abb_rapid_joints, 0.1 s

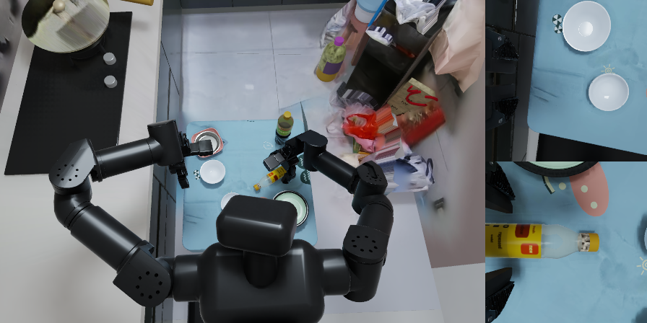R joints -54 -31 81 -67 11 1 64, 434 -126 30, -14 23 -96, 85 53 0, 68. L joints -107 52 -117 -118 50 66 -47, 352 240 233, -19 -3 -98, -97 -17 20, 14. Camera -28 36 1380, 36 -1 -93, -4 -100 0
T_ROB_R: MoveAbsJ [-54.3,-30.8,81.0,-67.1,10.9,0.6,63.9], vmax, fine, tool0;
T_ROB_R: g_MoveTo 67.8;
T_ROB_L: MoveAbsJ [-106.8,51.7,-117.0,-118.3,49.6,66.5,-47.4], vmax, fine, tool0;
T_ROB_L: g_MoveTo 14.3;

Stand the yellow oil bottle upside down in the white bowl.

T_ROB_R: MoveAbsJ [-54.5,-29.5,79.7,-59.8,7.8,-7.0,63.9], vmax, fine, tool0;
T_ROB_L: g_MoveTo 15.3;
